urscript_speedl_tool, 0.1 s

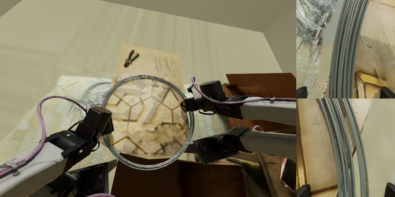R 288 490 248, -15 86 48, 96 1 29, 66. L -174 489 115, -15 86 49, 96 0 28, 65. Camera 504, 9 88 47, 99 -11 0

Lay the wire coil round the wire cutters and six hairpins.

speedl(in_tool([0.000, 0.000, 0.000, 0.00, 0.00, 0.00]), a=5) # right
rq_move(72) # right
speedl(in_tool([-0.002, -0.001, -0.003, 0.00, 0.00, 0.00]), a=5) # left
rq_move(72) # left
